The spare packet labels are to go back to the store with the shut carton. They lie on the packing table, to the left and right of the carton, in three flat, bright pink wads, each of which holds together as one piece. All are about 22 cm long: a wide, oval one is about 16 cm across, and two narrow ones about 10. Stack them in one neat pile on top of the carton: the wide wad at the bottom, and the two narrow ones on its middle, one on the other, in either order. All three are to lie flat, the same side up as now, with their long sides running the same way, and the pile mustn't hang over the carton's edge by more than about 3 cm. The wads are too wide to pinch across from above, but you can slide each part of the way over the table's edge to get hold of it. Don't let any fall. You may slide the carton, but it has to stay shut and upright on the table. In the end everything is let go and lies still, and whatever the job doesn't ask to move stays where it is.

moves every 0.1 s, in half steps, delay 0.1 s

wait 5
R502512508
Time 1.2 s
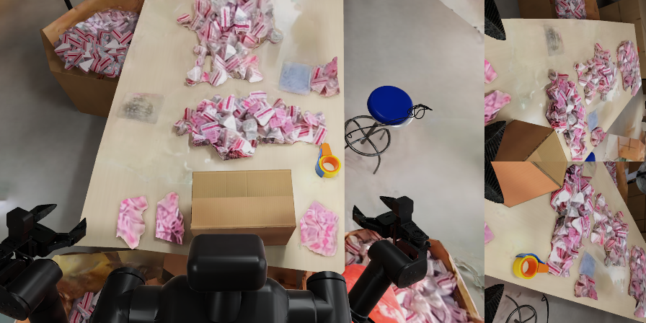C565 R606791358472558576594502533095e570781254 L384755337530558576592504461095e396768239

R503522516500502500500
R506546534498506502500e510498501
R507562546498506502500e514496505
R511590555494506500500
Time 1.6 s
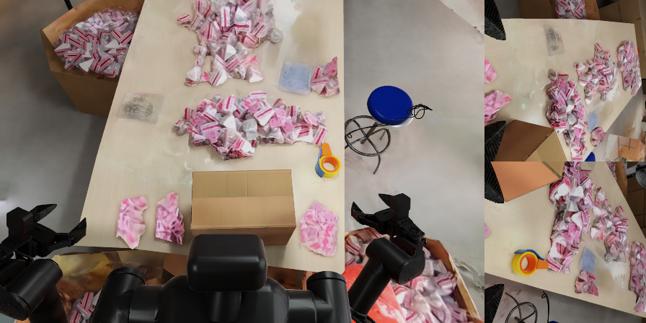C565 R608797364474558577595502530095e570781256 L384755337530558576592504461095e396768239

R514604569494510502500
R506610570492516504495
R502610564492522504495e492504536
R489612547488532503486e475506525
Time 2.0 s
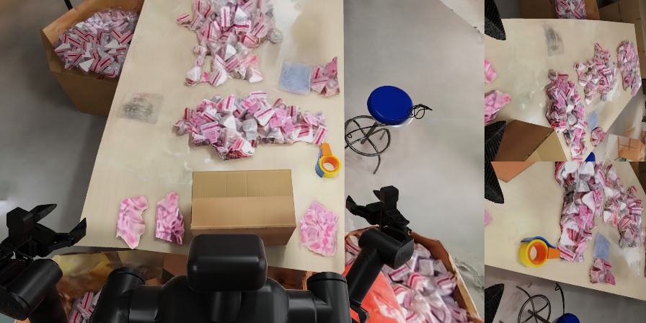C565 R611818376482562577598503520093e569782262 L384755337530558576592504461095e396768239

R487620525482540503488
R479570517490524503477e467506518 Le500500500
R479522511498506504482e502500498 Le500500500
R502496502500500498487e523496487 Le500500500
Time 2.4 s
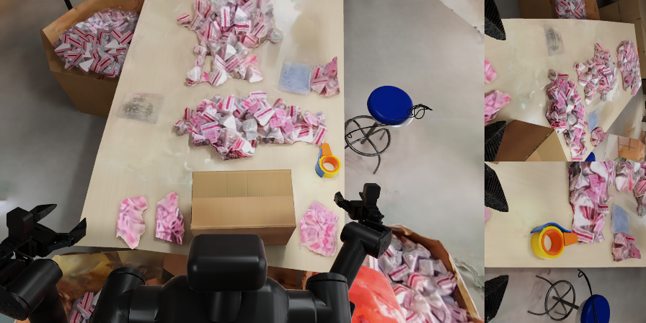C565 R609836381496568574600506499075e563783267 L384755337530558576592504461095e396768239

R502500496500500500495e521496485 Le500500500
R492552496490524501500
R494554494488524499500e473506510 Le500500500
R472526504498506506500e496500500 Le500500500
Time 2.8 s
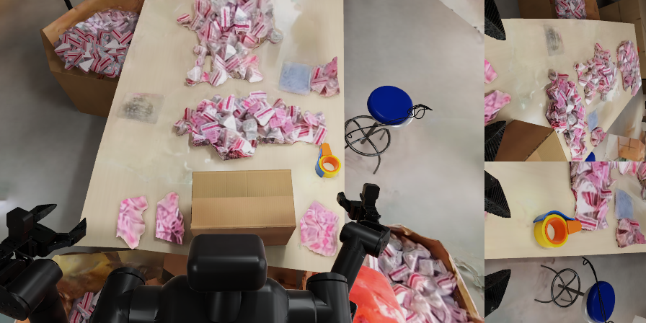C565 R610840381504570571599505490067e565783266 L384755337530558576592504461095e396768239

R502498502e519496489 Le500500500
R504502496e521496489 Le500500500
Re521496489 Le500500500
R494550496488526499500
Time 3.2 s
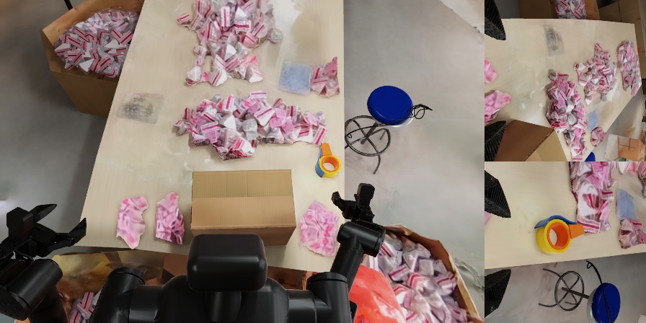C565 R608842381504570571599507488067e565783265 L384755337530558576592504461095e396768239

R494552496488526499485e471504518 Le500500500
R470524506498506506485e496500506 Le500500500
R504496502500500498488e521496491 Le500500500
R506500496498500500495e521496491 Le500500500
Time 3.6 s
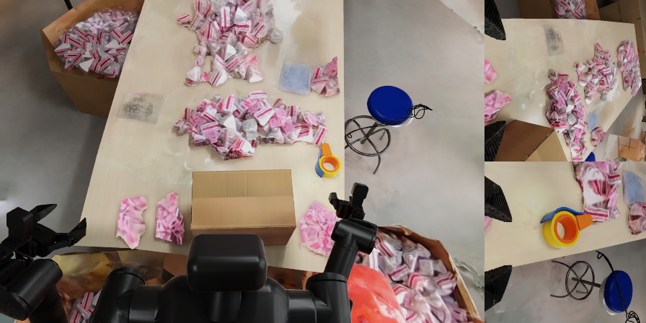C565 R607848381512573567597506477055e562783267 L384755337530558576592504461095e396768239

R492550496490524501500
R494552496490524499500e473504522 Le500500500
R468528506498508506500e496500506 Le500500500
R504496504e520498493 Le500500500
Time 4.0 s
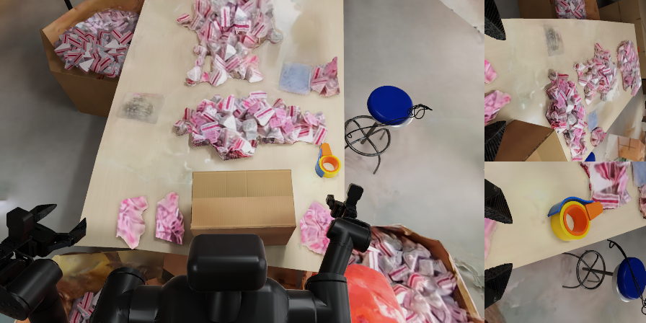C565 R606855381518576562594505466052e561783269 L384755337530558576592504461095e396768239

R506500496e521496491 Le500500500
R504502496e520496493 Le500500500
R494552496490524499500
R492552494488524501491e476502531 Le500500500
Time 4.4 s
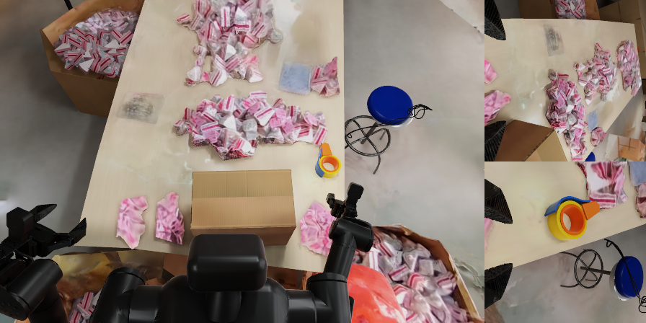C565 R608856380522577560593503463052e564783269 L384755337530558576592504461095e396768239

R465568510490524507491
R501536510496516498492e496496528 Le500500500
R477562509492520506500
R498564508492522502495
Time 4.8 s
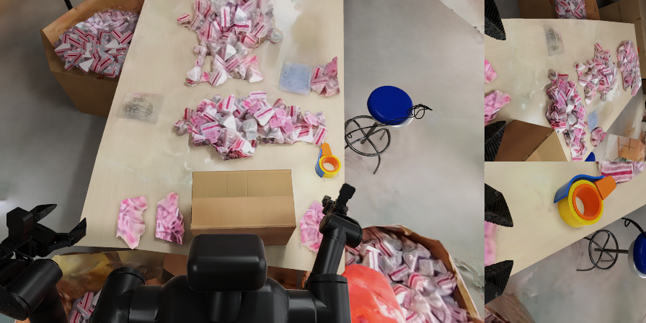C565 R605867380530581551585501448044e559782276 L384755337530558576592504461095e396768239

R487564515494518504500
R495538518496508502500e522488537
R499522516e535490520
R514508507
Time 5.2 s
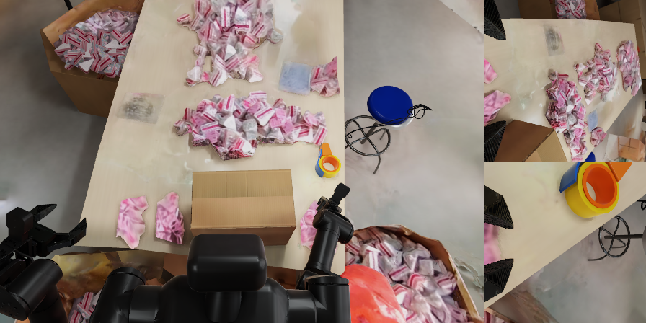C565 R603878383533583545579501439040e559781284 L384755337530558576592504461095e396768239

R506502502
hold
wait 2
R500508502
R500516502
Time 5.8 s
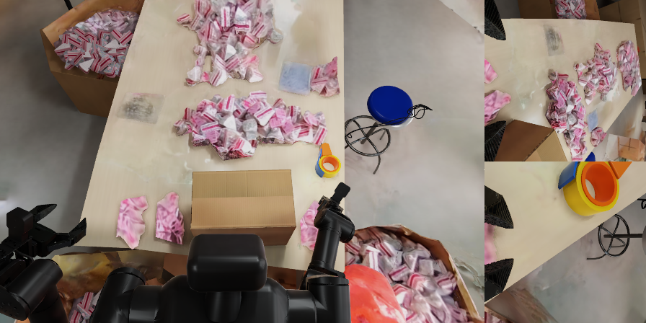C565 R605879383534583545580500440040e562780286 L384755337530558576592504461095e396768239

R500530500
R500536500e521488521
R498534498e521490517
R506526492
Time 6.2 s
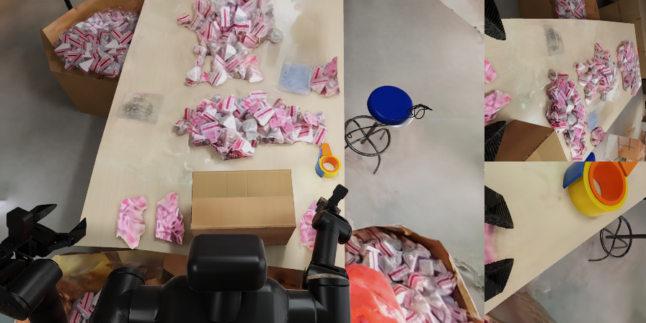C565 R604885383533583545580501439040e563778289 L384755337530558576592504461095e396768239

R498514492494500504500
R493510486489500509500
R493500480481500513500
R490498467475500519500
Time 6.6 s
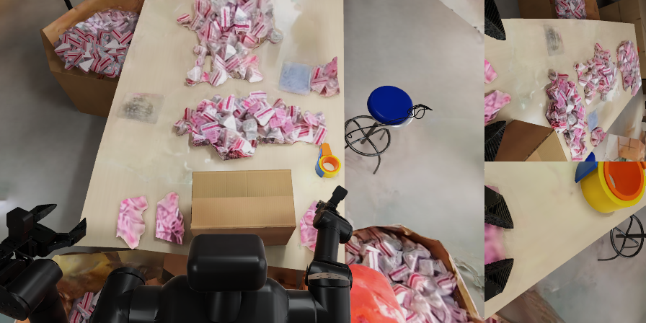C565 R602889380529587539580500440040e566777291 L384755337530558576592504461095e396768239

R484496459481500515500e529496492
R487496455490500507500e520510463
R484504437492498502500
R478508429
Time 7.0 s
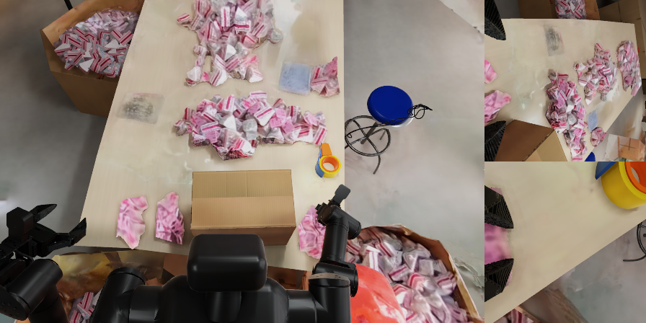C565 R599887373521593529580500440040e569777289 L384755337530558576592504461095e396768239

R472510428
R468510426
R468510424e500514422
R470508426e506508422
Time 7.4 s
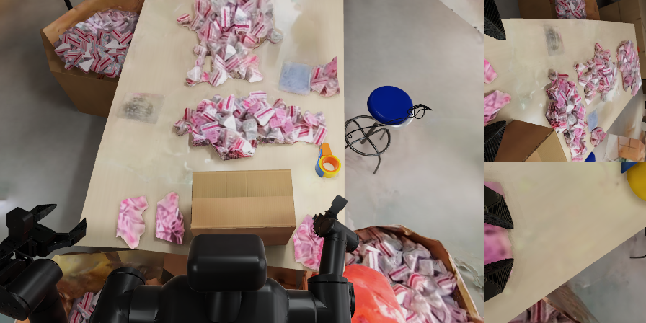C565 R594887361521594529579501439040e567781275 L384755337530558576592504461095e396768239

R478508425
R478506431
R477506447
R482504459e514496461
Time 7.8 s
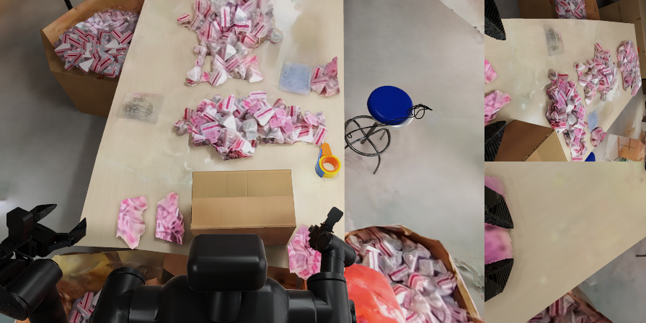C565 R589888350521594528580500440040e567782262 L384755337530558576592504461095e396768239

R491500477e525492479
R505500486
R504500494
hold
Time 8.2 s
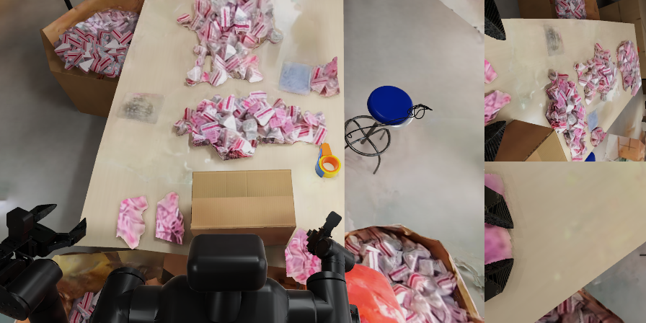C565 R587887346521594528580500440040e569782258 L384755337530558576592504461095e396768239

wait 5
R502492502
R504482506502502502500
R500458500512508509500
R497440488519514513500e514486427
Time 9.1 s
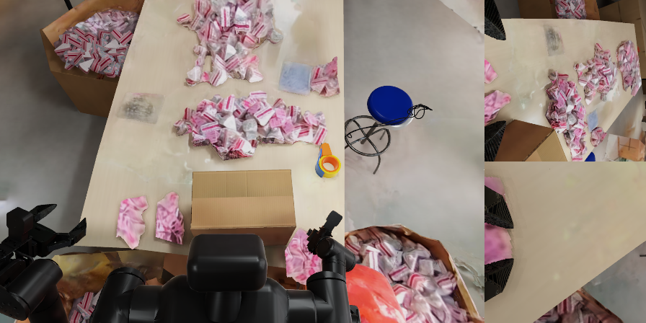C565 R587884347519594529579503439040e569781255 L384755337530558576592504461095e396768239

R481438447533526522507e499472370
R471442414542532528507
R453462373544536537514
R446474361546540539511
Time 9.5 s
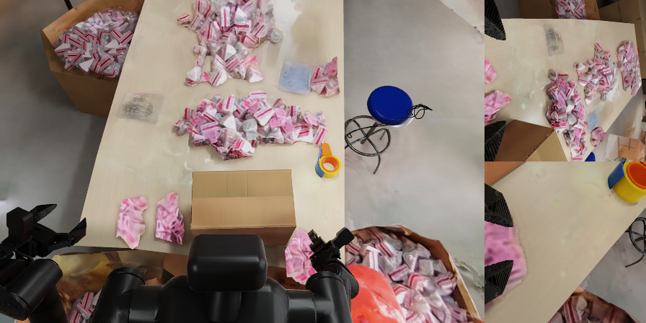C565 R582870340510584553563535431046e567775232 L384755337530558576592504461095e396768239

R444488355546542541512e421418369
R440498356548544541507e455422403
R440518358546540539505
R436530364542536538500
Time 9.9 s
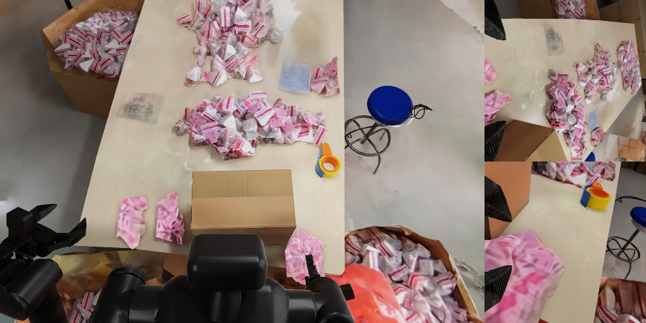C565 R572864317509559580527576441058e554762210 L384755337530558576592504461095e396768239

R452536395536532532500e491510510
R462540422533526526500
R478534463523516517500
R489530485511510511500
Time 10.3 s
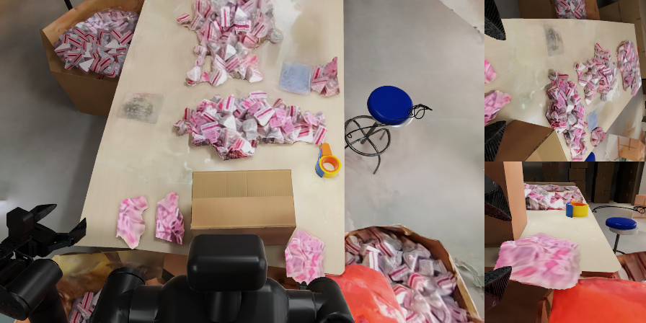C565 R564870297516539591498592461059e551762210 L384755337530558576592504461095e396768239

R496514504506504504500e513518521
R498506504e514508509
R498498506
R500498504
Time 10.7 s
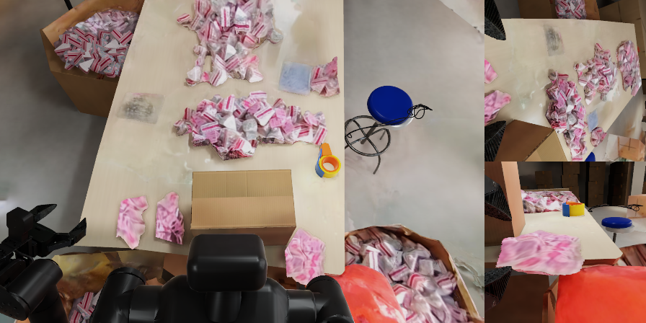C565 R563873296518537591493593464059e552766214 L384755337530558576592504461095e396768239

R500498504
R500498504
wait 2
R500510502
R500520502
R500542502
R498556504e512546565
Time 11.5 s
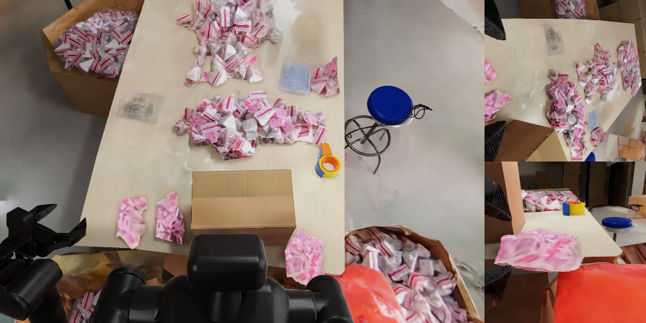C565 R563876295518536591494593464059e552768217 L384755337530558576592504461095e396768239

R499552516e516546571
R498542530
R506526538
R508518543
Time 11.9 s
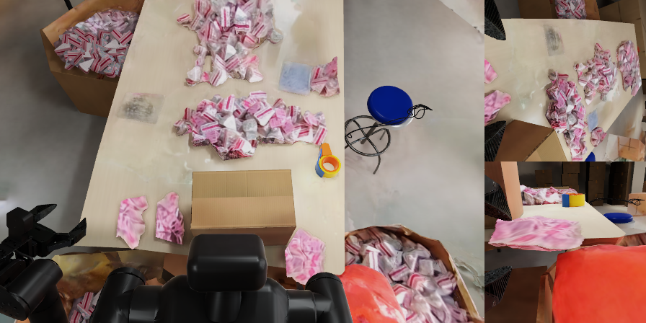C565 R563885298518536591493593464059e554775228 L384755337530558576592504461095e396768239

R507512544
R508510543
R508508541502500500496
R510508539e518512533
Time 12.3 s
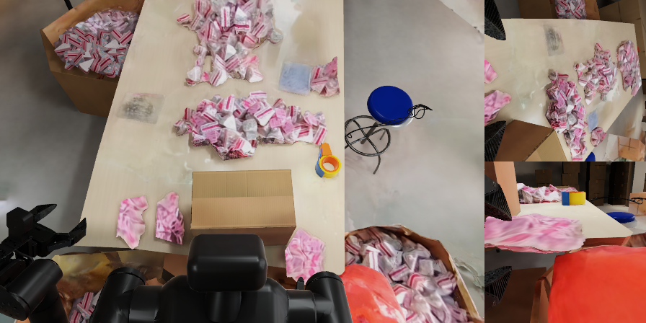C565 R564888305518536592493593464059e554778235 L384755337530558576592504461095e396768239

R508506531e518508527
R499502526
R501502512
R502502504
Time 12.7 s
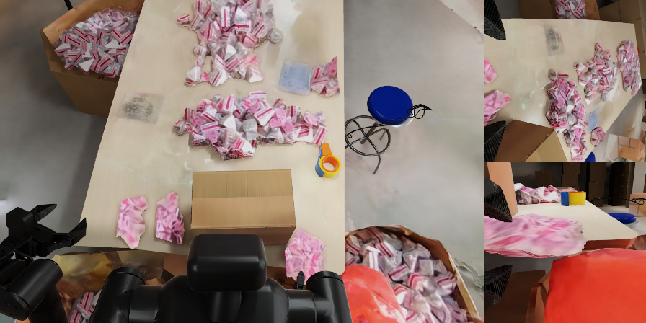C565 R565889311518535592493593465056e556780239 L384755337530558576592504461095e396768239

hold
hold
hold
R502500500500500500474
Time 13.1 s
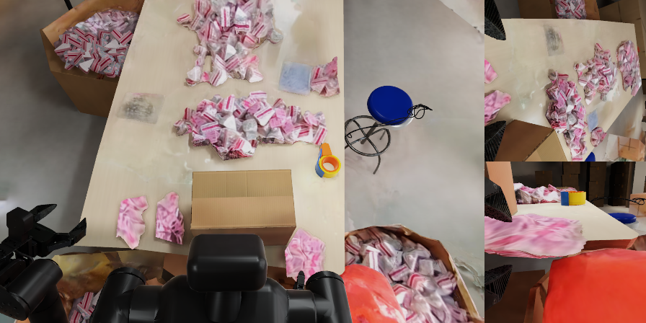C565 R565889311518536592493593465056e556780240 L384755337530558576592504461095e396768239

R500500500500500500474
R500500500500500500460
R500498500500500500469
R500498500500500500471
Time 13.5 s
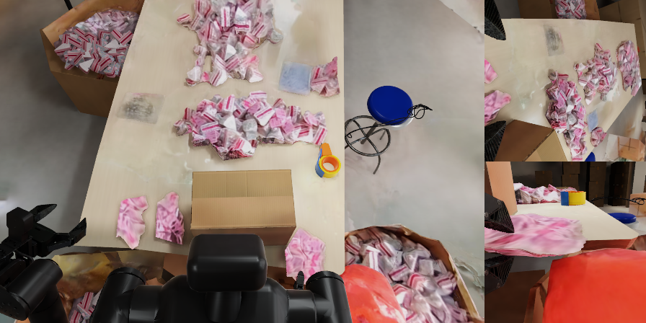C565 R565889311518535592493594465024e557780240 L384755337530558576592504461095e396768239

R502500496498500500481
R502498494500500500483e518498497
R502492494502500500484e518498497
R500478500506496496484
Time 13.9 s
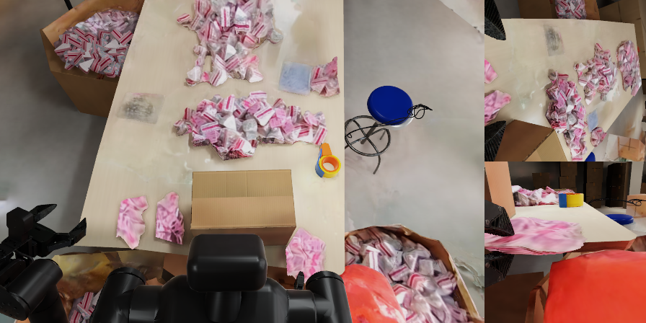C565 R566888311519535592493594466016e558780239 L384755337530558576592504461095e396768239

R500466500512500497490
R510448497518500497486
R520432499522500495488
R536416508526498493491
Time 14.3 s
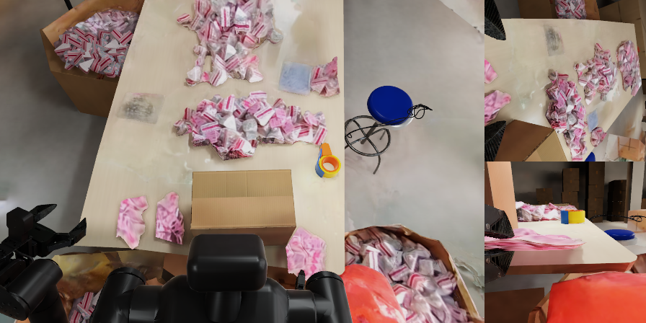C565 R566879312519524595495597477008e561778236 L384755337530558576592504461095e396768239

R545410517526494493494
R556404533520486495494e582466471
R562402544516478497494
R561402560510466499494
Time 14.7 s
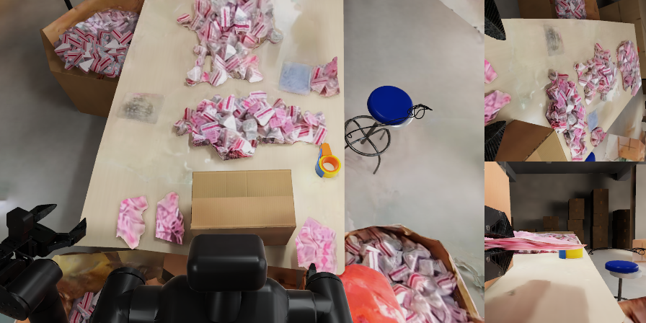C565 R575861318513507599498600493007e572773231 L384755337530558576592504461095e396768239

R562406568506460498494
R566402578504454496494
R565406582502452496494
R565404586502452496494e601434564
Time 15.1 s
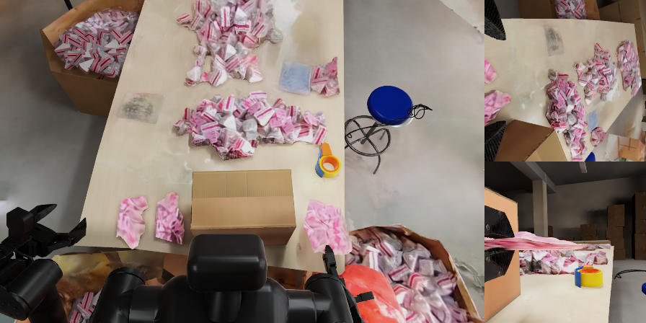C565 R586843332484504599499600496007e595761234 L384755337530558576592504461095e396768239

R565402590502454496494e584442579
R561394582502456496494
R550388575504456494494
R527380560504456494494
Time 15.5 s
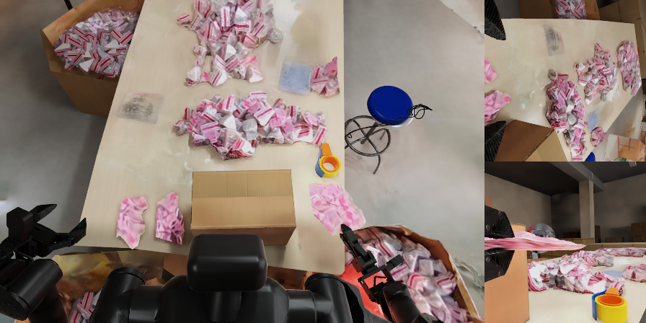C565 R596824346453504588500600495007e612748249 L384755337530558576592504461095e396768239

R511376549504458496494
R480386533502460498494
R460396526502462498494
R427424516502462498494
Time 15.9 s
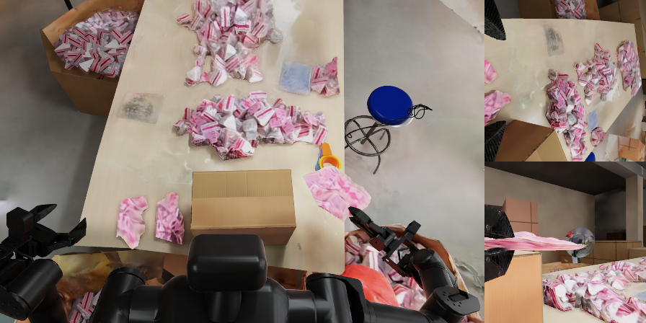C565 R595802354429504570502600496007e620737262 L384755337530558576592504461095e396768239

R413444517504466498494e501498522
R391470514502466498494e489526521
R381480519504468500494
R373484521504468502494
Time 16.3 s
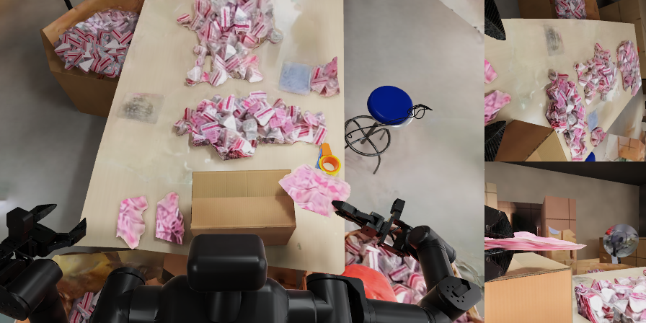C565 R576795355414507550506600496007e620737268 L384755337530558576592504461095e396768239

R373484521504466502494
R373484521504466502494
R372482523504468502494
R377488519504470500494
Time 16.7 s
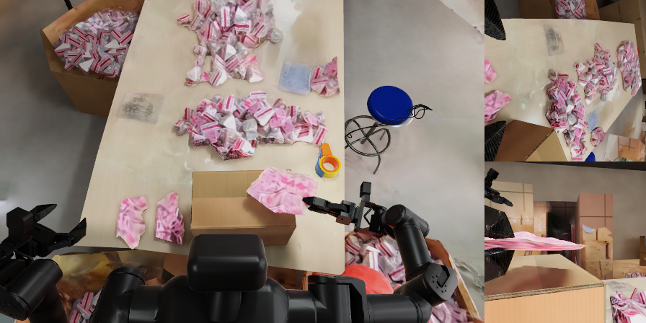C565 R551794357404508528507600497007e614746277 L384755337530558576592504461095e396768239

R383494517502472500494
R401502516502478498494
R413510515502484496494
R439520509500490494494
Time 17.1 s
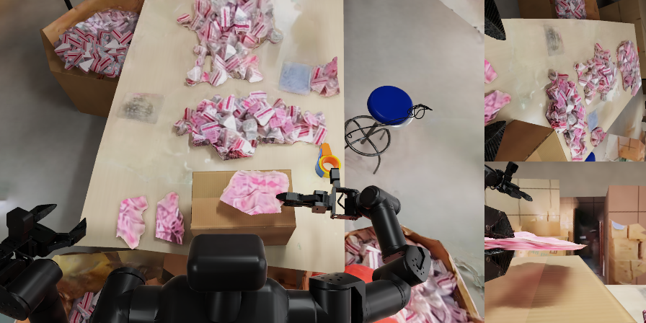C565 R530796359401510511510599498007e606752289 L384755337530558576592504461095e396768239

R458526504500494494494
R478524503500498494494
R486518501500500496494
R492510502
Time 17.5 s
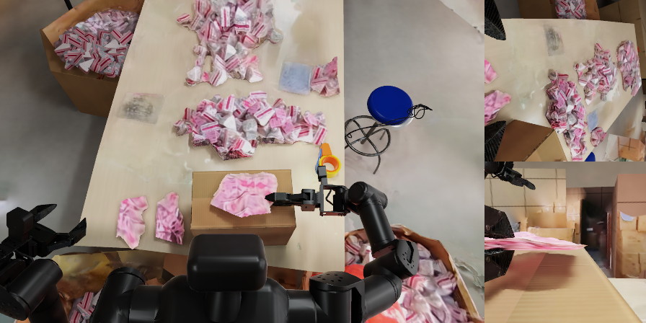C565 R523801360401515508515599499007e602755293 L384755337530558576592504461095e396768239

R496506500
R498504498e506492502
Re506490502
hold
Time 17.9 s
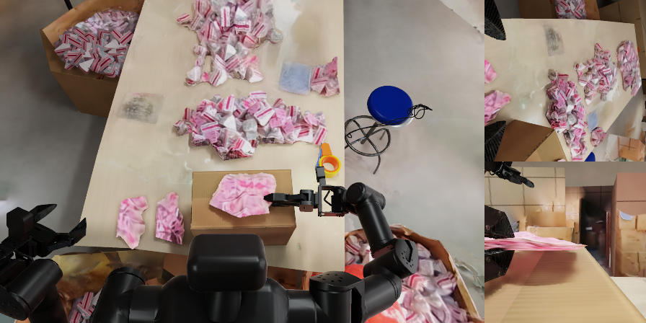C565 R522803360401515508515599499007e602755293 L384755337530558576592504461095e396768239

R500496502
R498496502
R500496502
hold
hold
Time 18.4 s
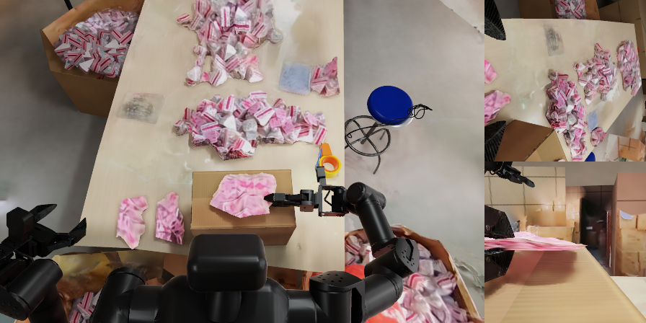C565 R522802360401515508515599499007e602754293 L384755337530558576592504461095e396768239

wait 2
R496502498
R494502498
R490504493498500496514
R488506493498500492500
R490504493499500488511
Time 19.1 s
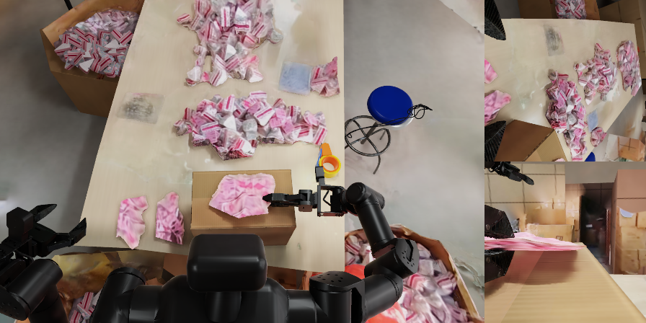C565 R521803360402517508517598499011e602754293 L384755337530558576592504461095e396768239

R494504496499500484500
R498502496499500482511
R500500496499500480510e518480497
R510500495499500486512e518478497
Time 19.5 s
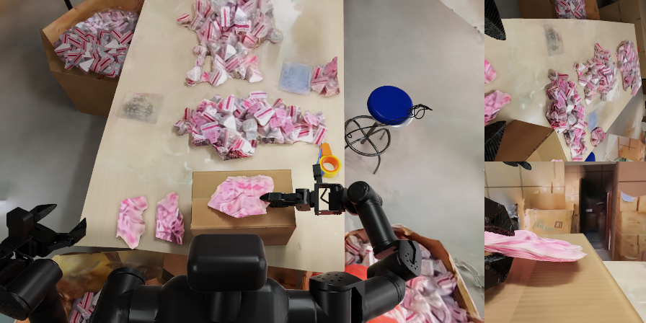C565 R519803359405529508529596498023e604753291 L384755337530558576592504461095e396768239

R522502493499498488507
R532504496498500492506
R538500498
R542500498500500496500
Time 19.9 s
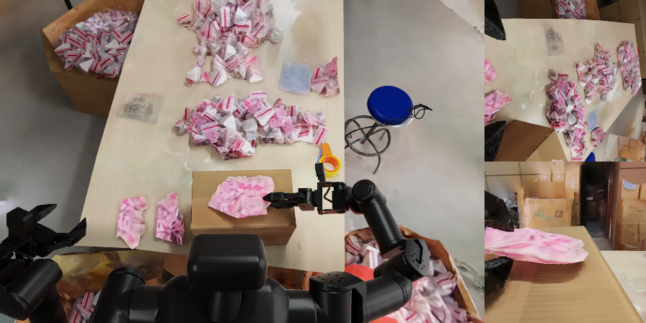C565 R524803358406535507534594497032e607750291 L384755337530558576592504461095e396768239

R544500501
R546488497500500496511
R551480491498500496511
R561462489500508494529
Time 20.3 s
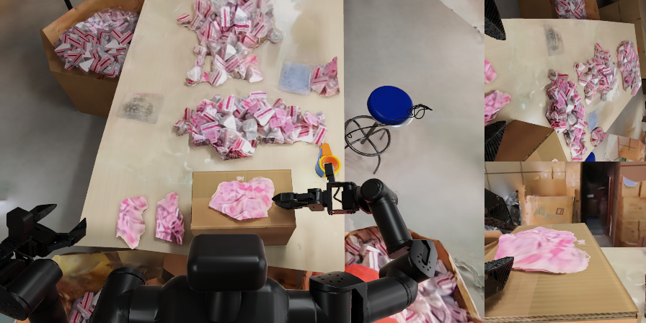C565 R532801357407536507536593497038e611745289 L384755337530558576592504461095e396768239

R567452490500516492524e553432451
R583466487497528486538e562406423
R589480487493538482528
R573496484493532484527
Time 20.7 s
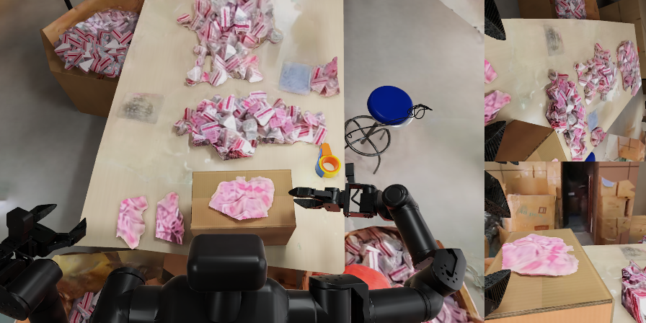C565 R545791359411540523539592492072e620732280 L384755337530558576592504461095e396768239

R551508479493522486516
R523508483494512494509
R509510484494502496500
R503508490
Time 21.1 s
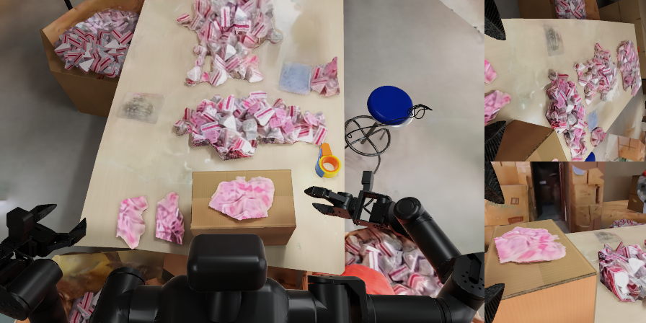C565 R553790357418546534543589483094e625716271 L384755337530558576592504461095e396768239

R502504496
hold
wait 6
L500512506500498500500
L499524512498496500500
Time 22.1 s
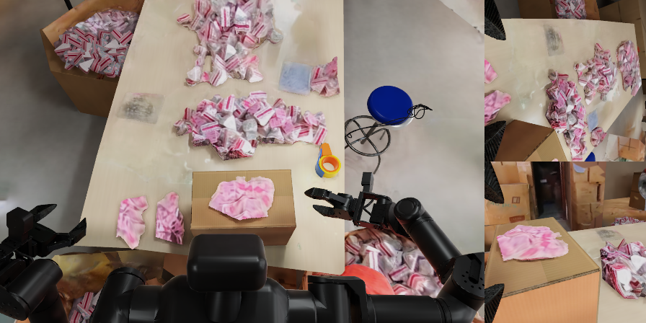C565 R553790356418547533544588482094e625716271 L384756337530558576592504461095e396768239

L503548522496492500500
L502564532494490500500e517506489
L510590543492488498500e524512493
L505608546488484497500
